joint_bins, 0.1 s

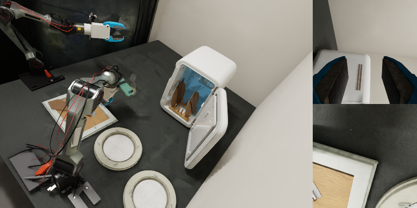R joints 27 110 -81 20 46 145, 275 6 36, -2 33 -94, 42 -85 -30, 23. L joints 61 66 -43 9 -20 31, 460 253 323, 97 -23 2, 1 12 99, 49. Camera -44 -707 863, 52 50 -69, 83 -50 27

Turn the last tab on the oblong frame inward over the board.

129 125 132 126 124 138 37 128 128 128 128 128 128 81
